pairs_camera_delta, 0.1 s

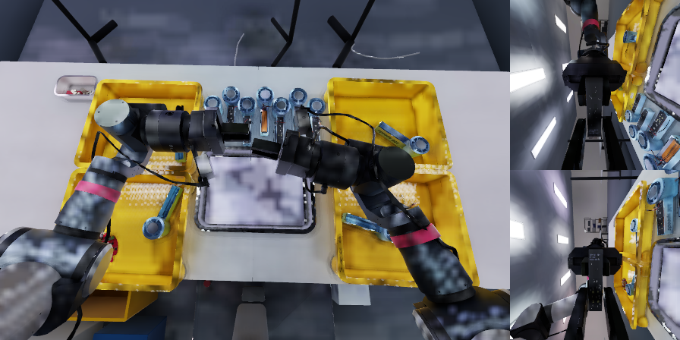R 2 -48 422, -97 -24 7, 0 29 96, 19. L -19 -79 431, 100 2 0, -1 29 96, 19. Camera 622, 0 -28 -96

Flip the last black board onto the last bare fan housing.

R: position x=+0 y=+0 z=+0 rotation rx=-0.1 ry=+0.0 rz=+0.1 grip=-19 | L: position x=+1 y=-1 z=-1 rotation rx=+0.5 ry=+0.0 rz=+0.0 grip=+12
